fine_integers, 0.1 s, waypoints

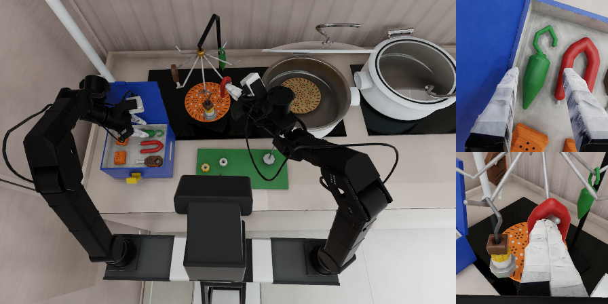R 430 -13 282, 70 70 -11, 71 -71 0, 0. L 368 266 142, 17 -52 -84, -95 -32 0, 41. Camera 9 -31 844, 37 2 -93, 3 -100 -1
43022,-1287,28177,-18646,-7712,-16754,0,36799,26634,14174,22168,-15892,6573,4119

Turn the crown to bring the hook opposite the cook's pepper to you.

43632,-2005,28457,-18508,-7874,-16731,0,37071,26670,13952,22224,-15876,6621,4008
